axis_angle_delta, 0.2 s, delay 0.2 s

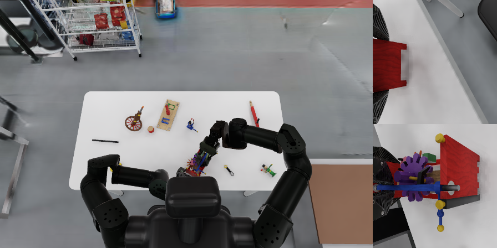R 308 -53 102, -46 28 -84, -51 -86 -2, 8. L 274 -15 37, 43 -25 -87, 50 86 0, 74. Camera 29 1 1346, 37 1 -93, 1 -100 -1

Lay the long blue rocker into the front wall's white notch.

right position: -0.6 0.3 0.0; rotation: 0.66 0.75 0.04 1.1; gripper: 0.0
left position: 0.0 0.0 0.0; rotation: 0.13 -0.87 0.48 0.1; gripper: 3.3
